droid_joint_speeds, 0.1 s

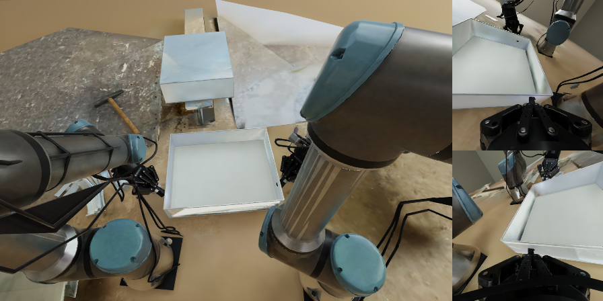R joints 67 -82 131 -93 -73 45, 267 -142 49, -52 53 -67, 85 38 -36, 0. L joints 99 -95 146 -110 -130 -77, 199 253 67, -28 -69 -66, -93 2 37, 0. Camera -111 -8 766, 58 7 -81, 8 -100 -3

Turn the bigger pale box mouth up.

[-0.05, -0.13, -0.07, 0.20, -0.03, -0.04, 1.00, 0.06, -0.12, -0.08, 0.26, 0.03, 0.07, 0.99]
